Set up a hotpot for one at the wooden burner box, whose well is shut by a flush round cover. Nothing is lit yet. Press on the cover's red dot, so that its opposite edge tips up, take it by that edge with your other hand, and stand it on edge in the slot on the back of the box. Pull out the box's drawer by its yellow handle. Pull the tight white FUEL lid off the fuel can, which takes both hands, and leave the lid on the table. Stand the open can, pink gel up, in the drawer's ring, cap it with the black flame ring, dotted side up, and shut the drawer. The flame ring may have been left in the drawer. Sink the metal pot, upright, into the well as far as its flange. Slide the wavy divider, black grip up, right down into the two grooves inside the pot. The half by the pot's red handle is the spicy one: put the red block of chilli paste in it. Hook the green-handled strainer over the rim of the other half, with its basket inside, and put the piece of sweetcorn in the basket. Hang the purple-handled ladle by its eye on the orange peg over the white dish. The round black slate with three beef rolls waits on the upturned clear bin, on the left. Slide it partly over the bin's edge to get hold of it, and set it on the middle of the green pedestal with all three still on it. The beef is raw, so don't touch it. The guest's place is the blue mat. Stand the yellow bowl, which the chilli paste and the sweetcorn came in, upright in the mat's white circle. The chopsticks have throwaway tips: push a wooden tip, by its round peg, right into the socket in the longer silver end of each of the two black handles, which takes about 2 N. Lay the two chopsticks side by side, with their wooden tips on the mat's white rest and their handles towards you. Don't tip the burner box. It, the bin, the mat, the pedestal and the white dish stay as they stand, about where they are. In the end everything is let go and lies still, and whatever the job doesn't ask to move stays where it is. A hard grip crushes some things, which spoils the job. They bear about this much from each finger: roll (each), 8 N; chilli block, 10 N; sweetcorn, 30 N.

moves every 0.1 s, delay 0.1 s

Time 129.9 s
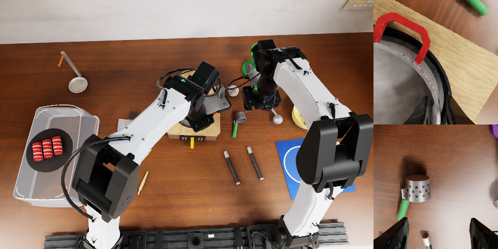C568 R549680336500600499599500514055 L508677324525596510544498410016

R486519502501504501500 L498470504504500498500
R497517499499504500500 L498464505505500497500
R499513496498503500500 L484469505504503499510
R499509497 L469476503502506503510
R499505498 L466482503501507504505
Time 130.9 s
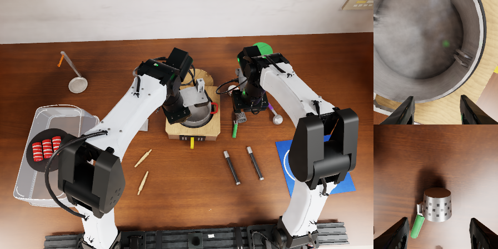C568 R544686336500600500599500512055 L489672327518598504535498406040

L465492505504512506514
L457494506503512507506
L454499503502512508513
L454503500500513508513
L454508496498513509506
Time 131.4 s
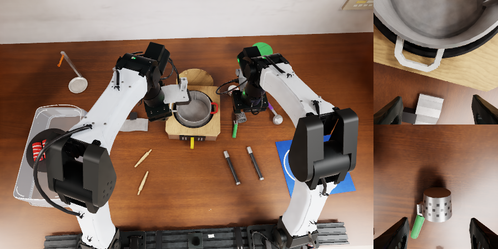C568 R544686336500600500599500511055 L476672330514599504525501403060

L454513495497513509513
L455518495497513509513
L457521495496513509506
L471517494496510507500
L476518496497509506510
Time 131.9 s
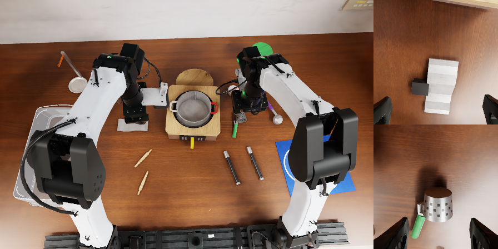C568 R544686336500600500599500511056 L457676331506600502511501401078

L479522496497508505510
L477524495496507505505
L478523494495506504500
L485518493495505504500
L490518493496504503500
